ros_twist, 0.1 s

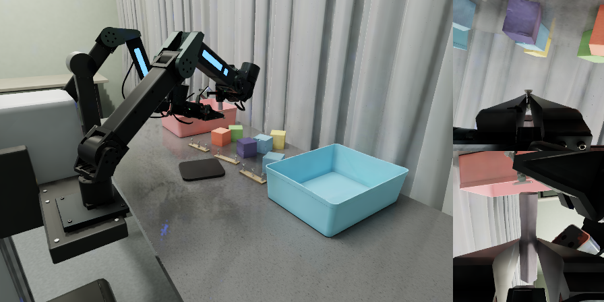R 530 90 236, 13 96 -24, -98 15 10, 20. L 520 76 158, 90 -34 -27, 27 93 -24, 4. Camera -80 -836 470, 52 76 -39, 82 -57 -1

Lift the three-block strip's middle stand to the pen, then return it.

right_twist: {linear: {x: 0.000, y: 0.000, z: 0.000}, angular: {x: 0.00, y: 0.00, z: 0.00}}
right_gripper: {position: 0.000}
left_twist: {linear: {x: 0.000, y: 0.000, z: 0.000}, angular: {x: 0.00, y: 0.00, z: 0.00}}
left_gripper: {position: 0.000}
